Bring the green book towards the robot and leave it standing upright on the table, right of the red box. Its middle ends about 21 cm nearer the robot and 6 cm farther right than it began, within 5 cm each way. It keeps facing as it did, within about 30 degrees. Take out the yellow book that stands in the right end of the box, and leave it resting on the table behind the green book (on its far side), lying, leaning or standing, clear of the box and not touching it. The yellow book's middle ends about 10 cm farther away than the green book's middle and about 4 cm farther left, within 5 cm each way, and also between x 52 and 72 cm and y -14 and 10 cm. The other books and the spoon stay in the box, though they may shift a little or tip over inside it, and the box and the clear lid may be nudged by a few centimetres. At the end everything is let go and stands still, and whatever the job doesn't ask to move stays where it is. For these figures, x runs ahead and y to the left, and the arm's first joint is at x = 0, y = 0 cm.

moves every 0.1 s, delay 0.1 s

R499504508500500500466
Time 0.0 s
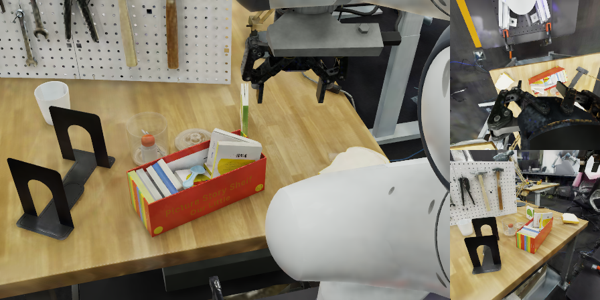C542 R532638418496600504400496492089e559547301

R498509517500500500466
R496516530500500500468
R494521541499501500478
R494522544498501499488
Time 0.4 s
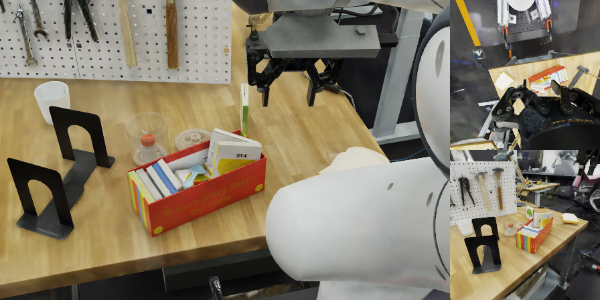C542 R531641423496600505400496492057e558544306

R494522549
R494523553
R494523555498502499500
R494524556
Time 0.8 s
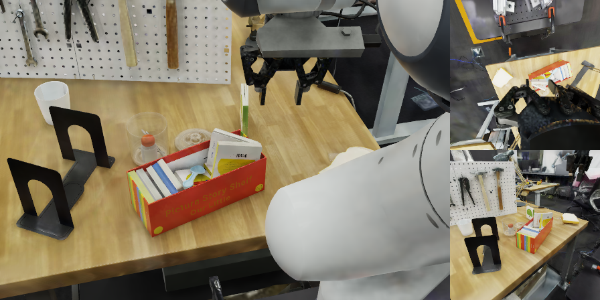C542 R529647434496600504400496493055e555538321

R494525557498502499500
R495525557498502499500
R495525557498502499500
R495525558498503499500
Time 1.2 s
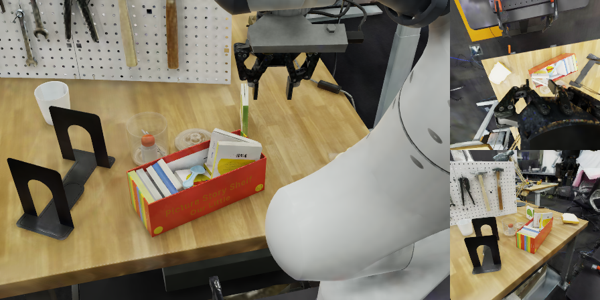C542 R528653445497600503400497493055e552535337

R495525558499503499500
R495526558499503499500
R495526558
R496526557
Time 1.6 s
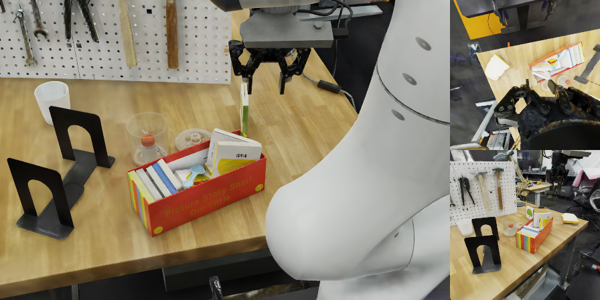C542 R526660458497600502400497495055e548536354

R496526558500503499500
R495526558500503499500
R495526558500503499500
R495526558
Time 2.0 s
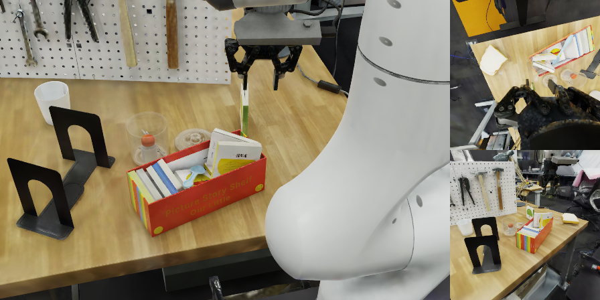C542 R524666470498600501400498496055e545539369

R495527558500503499500
R495527558
R495528558
R495528557500502498500
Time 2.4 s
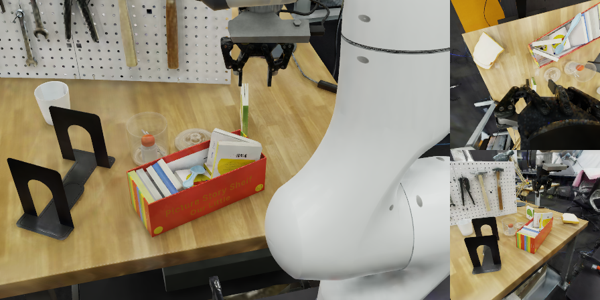C542 R522674485498600501400498497055e542547384

R496529556499503498500
R496528552499503498500
R497526546499502498500
R498522539
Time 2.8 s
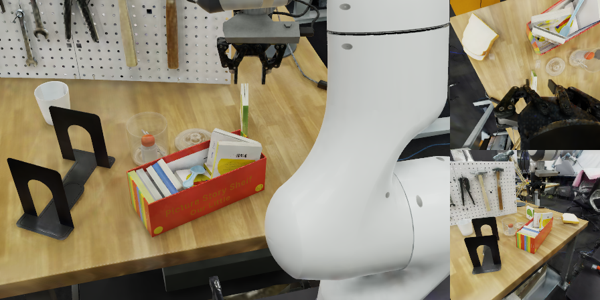C542 R520681496499600501400499499055e540554394

R499517533
R500513528
R501508521
R502506518
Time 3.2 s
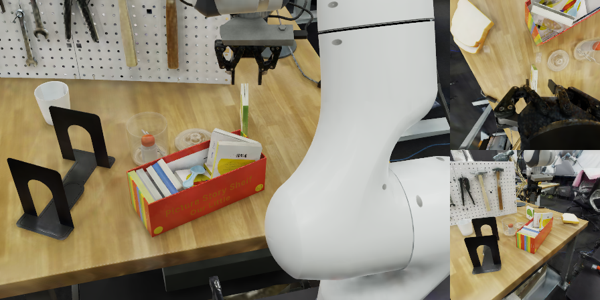C542 R519687504499600501400499499055e538561401

R502505515
R502505515
R502506514
R502506514
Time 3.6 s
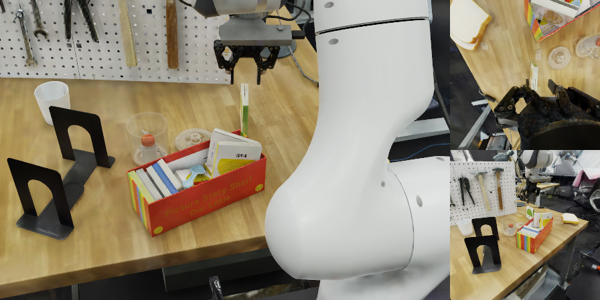C542 R519689507499600501400499499055e538564404

R503507514
R503505513
R503503510
R503501508
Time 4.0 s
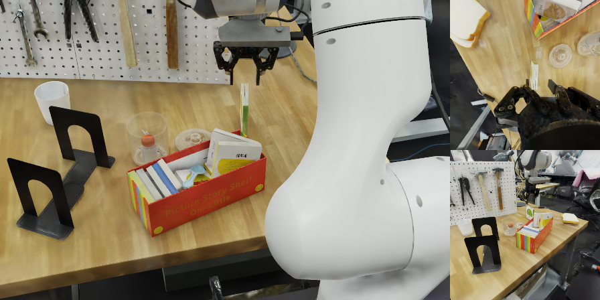C542 R519691509499600501400499499055e537566405

R503499507
R503499506
R503499506
R503500505
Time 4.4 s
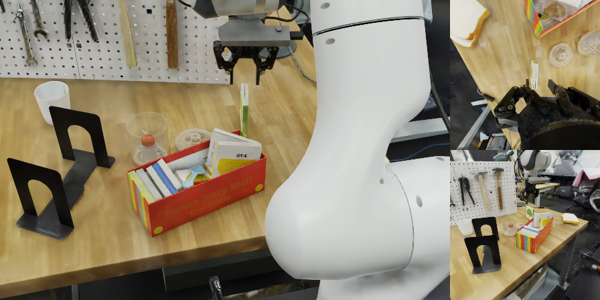C542 R519690510499600501400499500055e537567406

R503500504
R502501502
hold
hold
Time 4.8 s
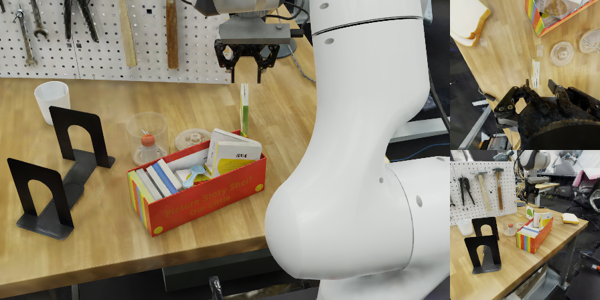C542 R519691511500600500400500500055e537568407

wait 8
R499506496
R499513494
R499522494
R499527495
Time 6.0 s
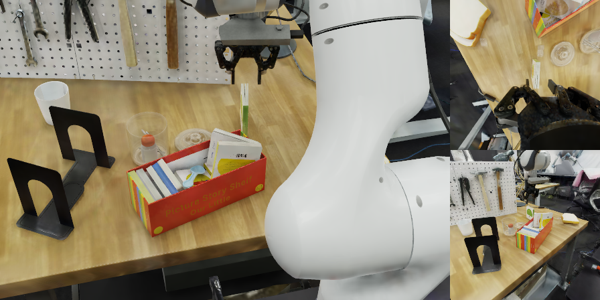C542 R520692510501600499400501500055e537569407

R498528497
R498525500
R497520501
R497516502
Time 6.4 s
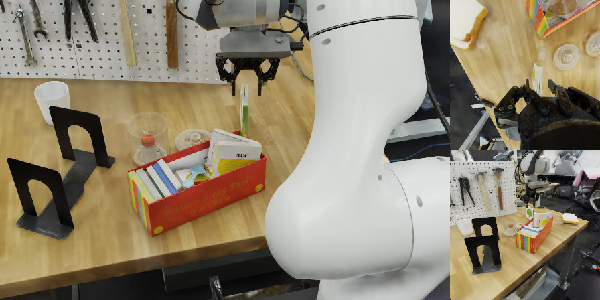C542 R520699509501600498400501500055e537571409

R497513503
R497512503
R497513503
R497513503
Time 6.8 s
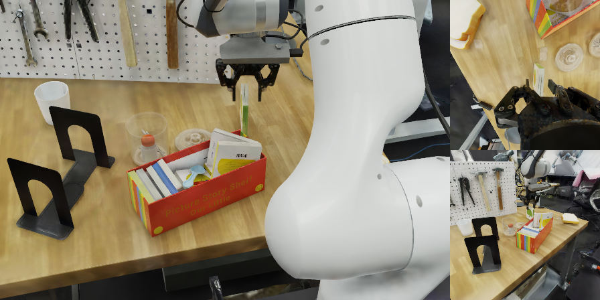C542 R520702508501600498400501500055e537573410

R497511503
R497509504
R496506504
R496504504
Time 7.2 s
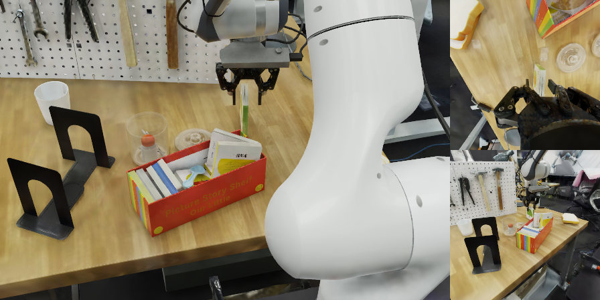C542 R520704508501600498400501500055e537574411

R496503504
R497503504
R497504503
R498503501
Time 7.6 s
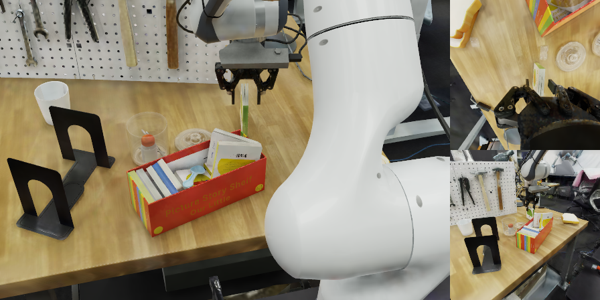C542 R520704509501600499400501500055e537574411

R499502500
hold
hold
hold
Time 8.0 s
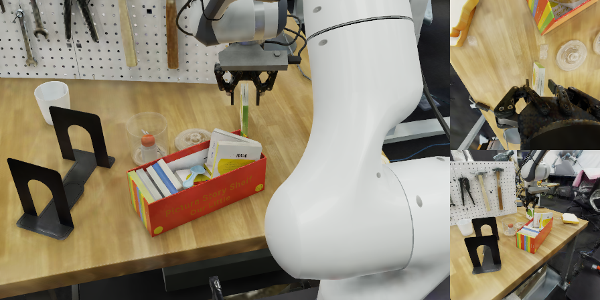C542 R519705509500600500400500500055e536575411

hold
R500499498
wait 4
R500498499499500500460
R500498499499500500460
R501498499499500500460
R501498499499500500460
